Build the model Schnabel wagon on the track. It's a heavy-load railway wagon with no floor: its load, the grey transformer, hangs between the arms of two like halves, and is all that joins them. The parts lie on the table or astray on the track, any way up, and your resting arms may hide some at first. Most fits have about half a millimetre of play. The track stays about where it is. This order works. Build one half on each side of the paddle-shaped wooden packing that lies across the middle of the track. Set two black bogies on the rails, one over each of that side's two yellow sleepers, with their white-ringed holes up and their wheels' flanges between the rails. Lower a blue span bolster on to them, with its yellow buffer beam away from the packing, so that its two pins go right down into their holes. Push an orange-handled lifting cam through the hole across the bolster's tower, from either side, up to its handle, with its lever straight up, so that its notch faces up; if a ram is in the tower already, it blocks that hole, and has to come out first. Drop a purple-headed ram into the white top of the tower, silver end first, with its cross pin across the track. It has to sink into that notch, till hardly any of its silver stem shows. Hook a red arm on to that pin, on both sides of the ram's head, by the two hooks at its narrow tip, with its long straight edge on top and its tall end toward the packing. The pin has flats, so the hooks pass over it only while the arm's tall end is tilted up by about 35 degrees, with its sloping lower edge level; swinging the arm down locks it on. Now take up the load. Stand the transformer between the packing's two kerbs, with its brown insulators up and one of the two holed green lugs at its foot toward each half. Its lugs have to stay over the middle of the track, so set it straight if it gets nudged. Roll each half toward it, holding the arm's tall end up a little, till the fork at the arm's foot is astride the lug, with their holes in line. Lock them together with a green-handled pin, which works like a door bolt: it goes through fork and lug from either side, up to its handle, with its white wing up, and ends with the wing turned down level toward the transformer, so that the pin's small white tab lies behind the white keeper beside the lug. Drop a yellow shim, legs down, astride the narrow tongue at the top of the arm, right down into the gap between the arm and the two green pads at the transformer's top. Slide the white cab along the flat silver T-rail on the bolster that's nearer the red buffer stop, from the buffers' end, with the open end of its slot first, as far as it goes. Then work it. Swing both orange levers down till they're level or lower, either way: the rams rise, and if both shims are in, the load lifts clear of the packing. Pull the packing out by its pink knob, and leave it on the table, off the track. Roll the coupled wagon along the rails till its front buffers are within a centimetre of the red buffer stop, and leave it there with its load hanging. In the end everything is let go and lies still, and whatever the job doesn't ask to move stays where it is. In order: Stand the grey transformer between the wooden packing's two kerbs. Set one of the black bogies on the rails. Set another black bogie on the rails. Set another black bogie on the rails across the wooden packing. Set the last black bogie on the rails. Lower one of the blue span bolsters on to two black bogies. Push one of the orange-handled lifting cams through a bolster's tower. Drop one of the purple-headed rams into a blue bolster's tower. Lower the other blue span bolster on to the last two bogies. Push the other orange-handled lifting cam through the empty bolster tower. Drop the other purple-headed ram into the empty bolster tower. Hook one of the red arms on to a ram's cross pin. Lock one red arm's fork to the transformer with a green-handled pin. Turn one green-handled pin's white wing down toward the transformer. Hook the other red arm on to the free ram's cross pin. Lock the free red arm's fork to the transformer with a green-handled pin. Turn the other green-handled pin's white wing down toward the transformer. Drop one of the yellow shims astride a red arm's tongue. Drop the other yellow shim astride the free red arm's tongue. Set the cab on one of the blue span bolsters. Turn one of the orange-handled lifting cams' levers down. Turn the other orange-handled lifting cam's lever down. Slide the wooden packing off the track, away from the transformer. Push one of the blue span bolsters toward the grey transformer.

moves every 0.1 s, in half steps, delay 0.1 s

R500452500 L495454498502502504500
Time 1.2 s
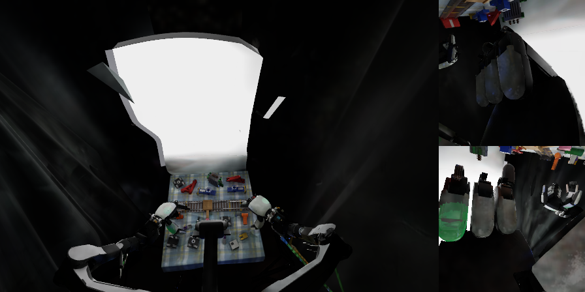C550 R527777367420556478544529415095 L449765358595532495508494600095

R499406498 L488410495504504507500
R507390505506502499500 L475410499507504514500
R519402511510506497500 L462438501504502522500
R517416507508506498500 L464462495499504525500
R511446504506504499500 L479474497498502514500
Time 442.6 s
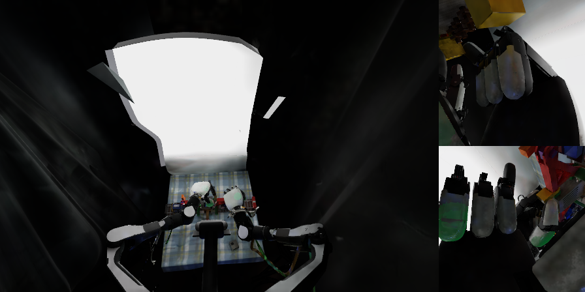C550 R512767382464589529531541414090 L485768388585552508495493600022

L500500500500498500522
L500500500500498500522
L502500499500500500515
L502500499500500500510
L500500500500500500507
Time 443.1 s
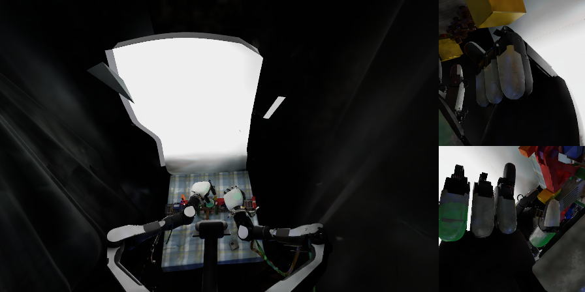C550 R512767382464589529531541414090 L485768388585552509494493600032

L500500500500500500506
L500500500500500500505
L500500500500500500505
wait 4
R500498473493492490500 L499486498
R500496446488482479500 L501472497
R495496440486476476496 L503450501
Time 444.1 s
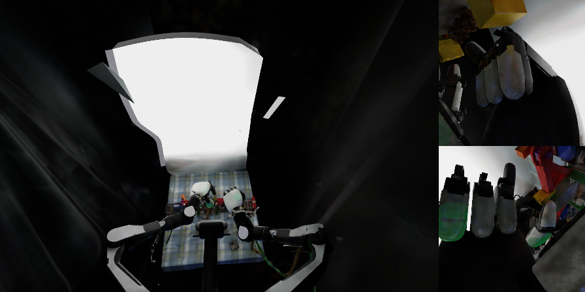C550 R511768377470592523538534414090 L485767388585553508495494600034

R499494453489474474500 L500438504
R499496462491474473500 L500454504
R501496466494474474500 L499478503
R497498468495472476500 L498494501
R498498470495472476500
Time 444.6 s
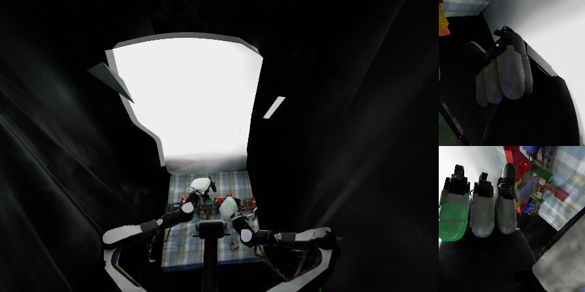C550 R511768368490599512564516425090 L485759388585552508495493600034

R499498471496470478495
R499498471496470479495
R501502470496468479494
R501504470497468481500
R501502470500466482495
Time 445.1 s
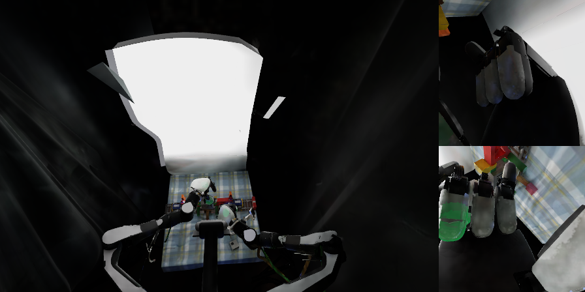C550 R510769361506599510584500445084 L485759388585552509494493600034

R503502470500466482500
R505504469499466485495
R503506470500466487500
R505506470503464487495
R505506469502464490500
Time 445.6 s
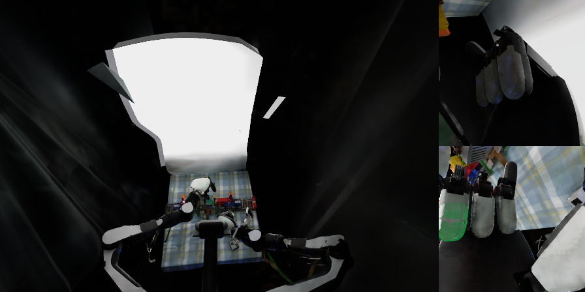C550 R509770354516598516596489473079 L485759388585552509494493600034

R505506470504462491494
R508508471505464493495
R507512470505464497494
R507516465503466501500
R510520462500468504494
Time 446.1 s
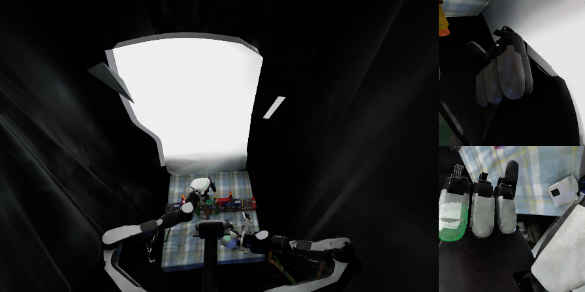C550 R509772346513595527599485506072 L485759388585552509494493600034

R509518464505466506495
R507526461502468513500
R504534458501470515500
R504526471498482510500
R502528477495490507500
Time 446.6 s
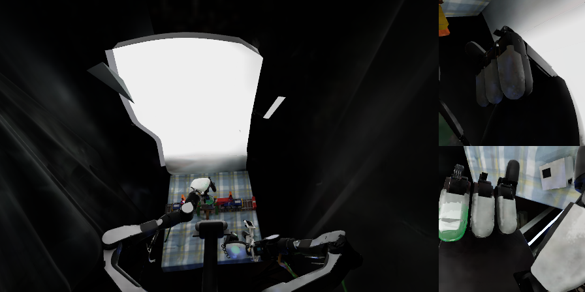C550 R510777338498594533595491531068 L485759388585552509494493600034

R498526483497492508500
R501532484496494506500
R497528486498494505500
R496520488498496505500
R496516488498496505500
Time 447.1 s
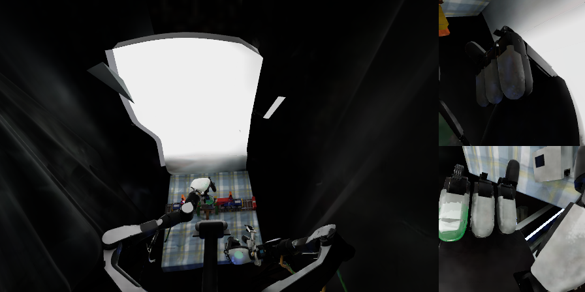C550 R509782335491594533593496536068 L485759388585552509494493600034

R498514492
R500516491499496503500
R498516492500496504500
R499512494
R498506496
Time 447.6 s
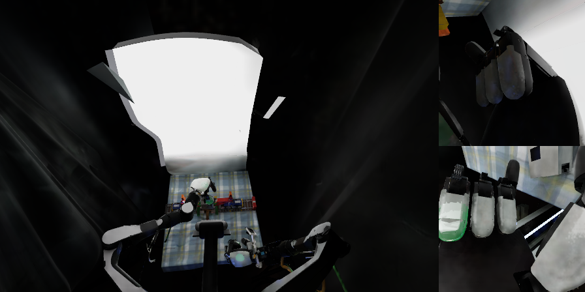C550 R509785334487594532592499539068 L485759388585552509494493600034

hold
hold
hold
R500508500500500500487
R500514500500500500487
R499514498498500501490
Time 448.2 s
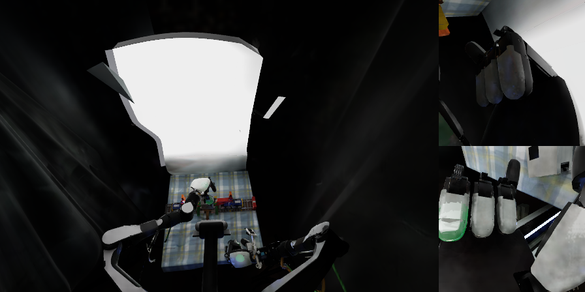C550 R509787333487594532592499539059 L485759388585552509494493600034

R499514498498500501494
R499514498
R500516500
R497516499
R497512499
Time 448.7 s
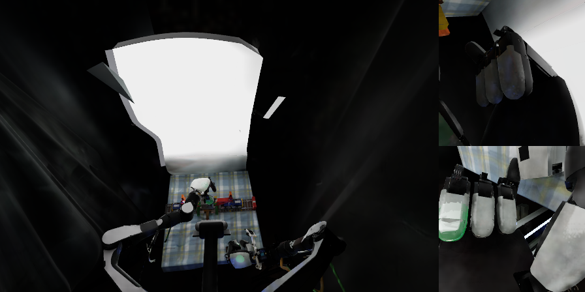C550 R509790334487594532592500539054 L485759388585552509494493600034

R499506498
hold
hold
hold
hold
R500500500500500500468
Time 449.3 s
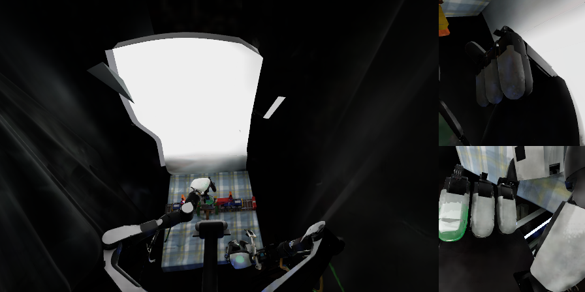C550 R509791333487594532592500539054 L485759388585552509494493600034

R501500502500500500468
R500500500500500500478
R500500500500500500490
R500500500500500500490
R500500500500500500490
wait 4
R500468500 L497466490496502487506
R498438501 L496432479493506472506
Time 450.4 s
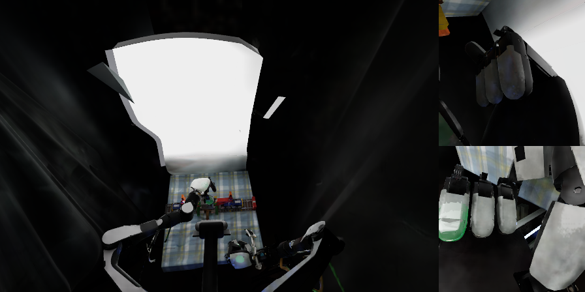C550 R509790333487595530592500539034 L485758387586550507495495600035

R496416506499500503490 L489434483492506470510
R498412514497502504490 L481456489490504476509
R499410516497502504490 L481474489485502479508
R501438515 L487484496491500487506
R500438518492502506490 L487484493489502483509
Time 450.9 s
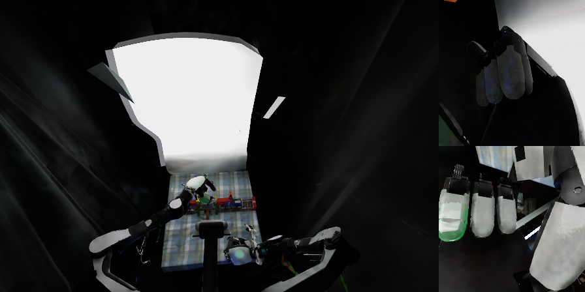C550 R508773334484595526592505539034 L484748383595532500499505600040

R498434519476506510490 L490486485483504475508
R496440522489504510490 L488488490488504481507
R496448524487504511490 L485490492488502481509
R494454519472504512490 L486492485480504474508
R485446523470504517490 L486492480478506469509
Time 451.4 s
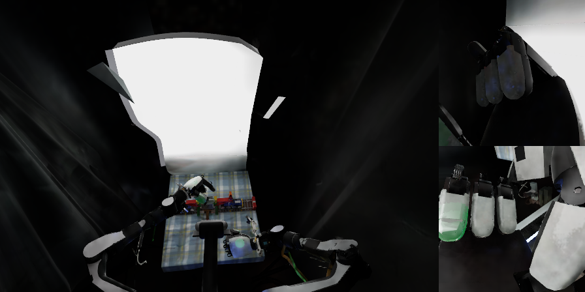C550 R506762335478598502593520532034 L483744379599511492505518598045

R485452523470506517490 L483492484478504469508
R486460521468506516490 L483496484478504469510
R486464521468504516490 L485498483478504469508
R484468521469504518490 L484500481478502469510
R483470520467506519490 L486502480478502469508
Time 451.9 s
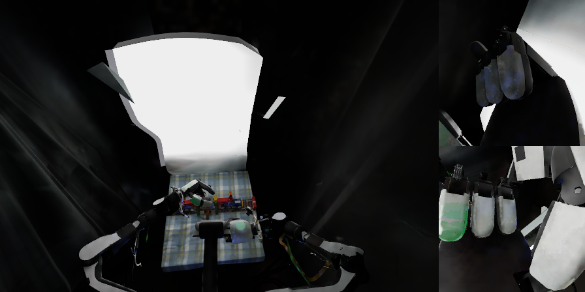C550 R504753339466591475590539518034 L481741374597480489517534592052

R484476517466506517490 L488504479478502469510
R484478517465504515490 L489508479478502469508
R484482517465504515490 L489510479478502469509
R485482519465504515490 L489510479479502468508
R484486517463506516490 L493512477479500468509
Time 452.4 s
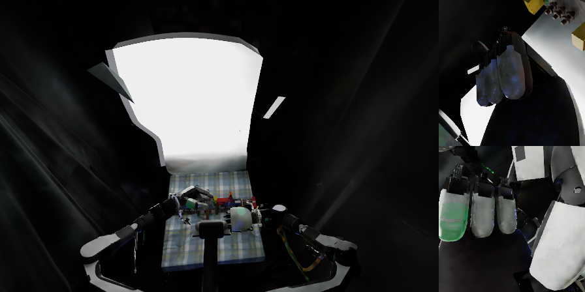C550 R501748342453573450585553499034 L478741370587452495530544585058

R484488517463506516490 L495514476477498467508
R485490514463504516490 L497516472477498467509
R485490514465504515490 L496518470477498467507
R483492515463506516490 L498520470477496467506
R483492515462506514490 L497522472477496467505
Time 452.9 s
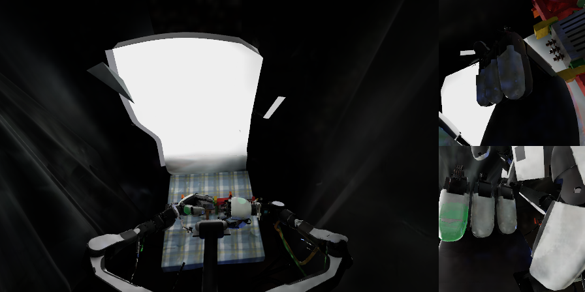C550 R497744346442547434576560476034 L476743365569428510540549577064

R483494515462504514490 L499526471477494467500
R481494516463504516490 L499530471478492469500
R482496518463506516490 L498546470475490472500
R481498516465504515490 L498556470474490475500
R487500509478502509490 L502544477481496485500
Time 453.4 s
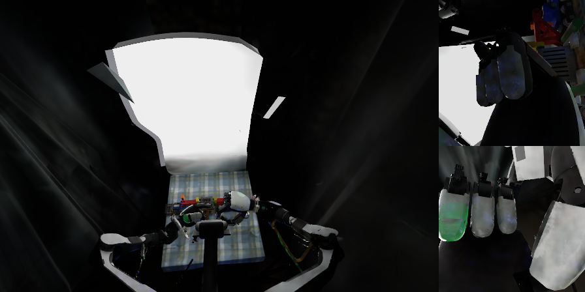C550 R494742350435517426567558454034 L474750360548417529546552572065

R486500512478502509490 L505524484492500493500
R485498514468504512490 L502506495
R481500521462506514490
R477502521462506514490
R483502511478504509490
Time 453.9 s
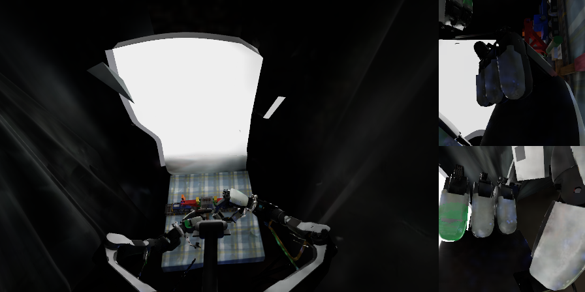C550 R491742354432490428559550437034 L475752358545417532548553570065

R485502510487502506490
R487498511489500505490
R487498513489502505490
R486500512489502505490
R486498512489500505490
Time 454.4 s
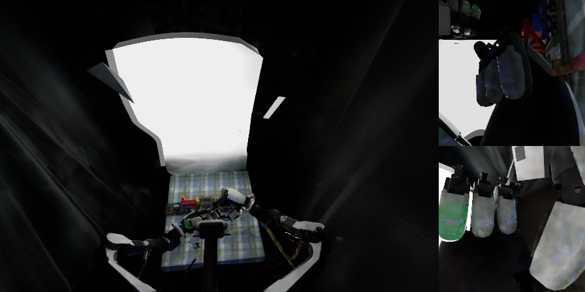C550 R488742356431480430556546432034 L475753358545417532548553570065

R486498512490500503490
R487498511493502504490
R493496508496502504490
R497496504
hold
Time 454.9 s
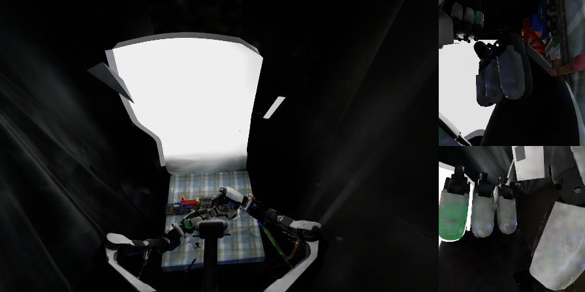C550 R486742358431475432555543429034 L475753358545417532548553570065

hold
hold
L513490500500500500482
L525482501501500502482
L538468499500502500488
L544458498501502497495
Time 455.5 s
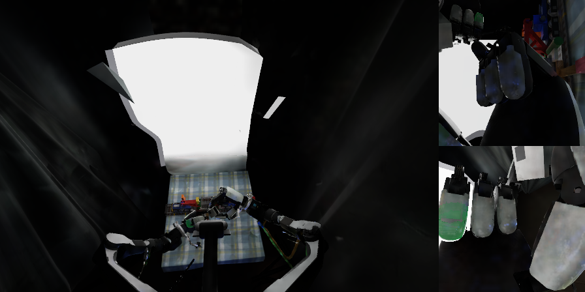C550 R486742358431475432555543429034 L479751358546417533547554570052

L533464499
L522472500
L511486499
L504492500
hold
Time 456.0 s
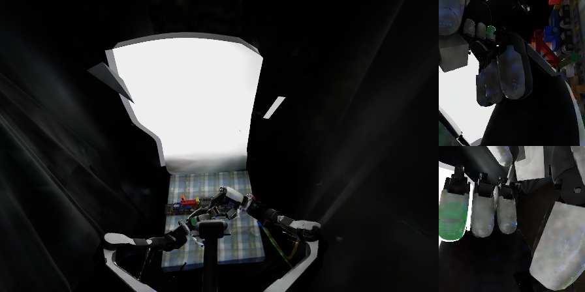C550 R486742358431475432555543429034 L483746358545416532548553570051

hold
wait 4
L500500500500500500464
L500500500500500500464
L500500500500500500475
L500500500500500500489
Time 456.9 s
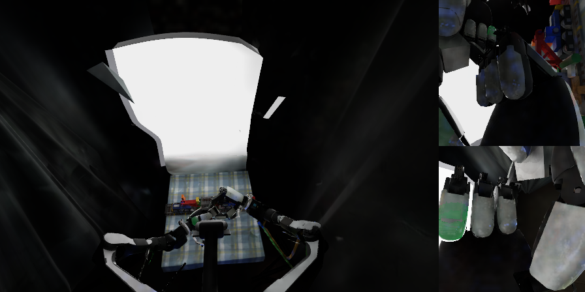C550 R486742358431475432555543429034 L483745358545416532548553570029

L500500500500500500489
L500500500500500500489
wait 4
R500500500500500500520
R500500500500500500520
R511488499499500498514
R521478501501500497510
